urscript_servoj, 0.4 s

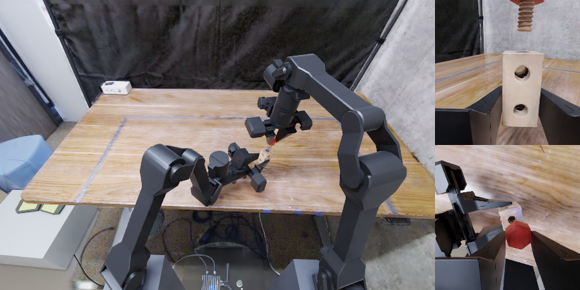R joints 17 109 109 -84 -2 2, 354 -133 180, 9 6 -99, 27 -96 -4, 19. L joints -39 128 47 82 21 1, 358 -119 88, 50 -86 2, -86 -50 -3, 25. Camera -105 23 626, 70 2 -72, 3 -100 0
servoj([0.3032, 1.8960, 1.8992, -1.4696, -0.0375, 0.0286]) # right
rq_move(199) # right
servoj([-0.6772, 2.2346, 0.8252, 1.4307, 0.3636, 0.0187]) # left
rq_move(181) # left

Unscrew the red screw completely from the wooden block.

servoj([0.3115, 1.6022, 1.6093, -1.1447, -0.0863, 0.0264]) # right
rq_move(255) # right
servoj([-0.6082, 1.8289, 0.7987, 0.7488, 0.2852, 0.0351]) # left
rq_move(255) # left
